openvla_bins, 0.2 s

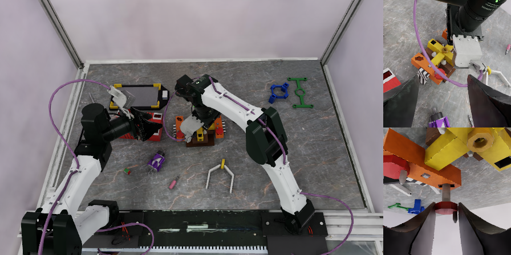R 91 -55 1020, 22 31 92, -73 -57 37, 27. L -126 -24 875, 79 -43 43, 61 48 -63, 59. Camera 956, -3 -50 -86

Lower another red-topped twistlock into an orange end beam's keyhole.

125 128 131 131 125 126 77 128 128 128 128 128 128 182
